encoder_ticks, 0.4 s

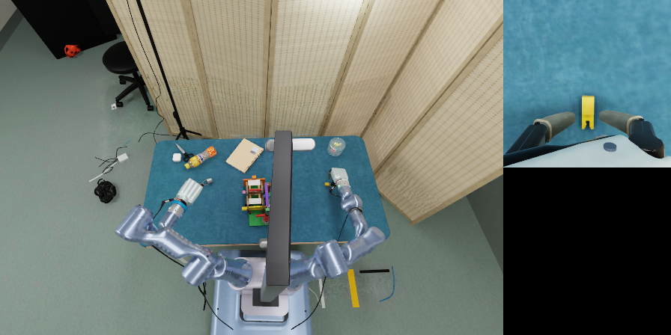R joints 23 -95 71 -58 16 10 233, 517 -393 55, 3 26 -97, 100 -9 0, 26, tips -6 72 133, -4 122 140, -12 86 85, -30 86 81, -49 91 78. L joints -51 -33 30 -122 84 80 26, 352 317 270, 32 6 -94, 82 -51 25, 64, tips -8 54 136, -7 137 144, 5 86 85, 23 87 81, 41 93 78. Camera -154 43 1403, 49 1 -87, -1 -100 -1
2313,967,2859,1392,2234,2162,4701,26,-6,72,133,-4,122,140,-12,86,85,-30,86,81,-49,91,78,1473,1677,2388,664,3008,2958,2346,64,-8,54,136,-7,137,144,5,86,85,23,87,81,41,93,78

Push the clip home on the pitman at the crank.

2332,913,2876,1480,2205,2109,4688,32,-6,72,133,-4,121,140,-12,86,85,-30,86,81,-49,91,78,1473,1677,2388,664,3008,2958,2346,70,-8,54,136,-7,136,144,5,86,85,23,87,81,41,93,78
